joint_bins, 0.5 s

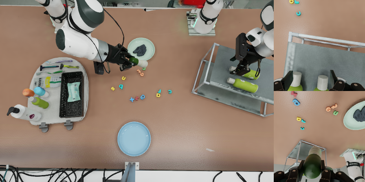R joints 15 16 24 -104 47 130 86, 476 4 317, -15 69 -70, -97 -22 0, 37. L joints -23 -10 26 -129 -5 118 106, 484 516 278, -3 -18 -98, -98 21 -1, 76. Camera 882 21 1035, -33 0 -95, 0 100 1

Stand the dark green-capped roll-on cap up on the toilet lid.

128 128 128 128 128 128 128 0 136 129 134 129 144 132 145 217
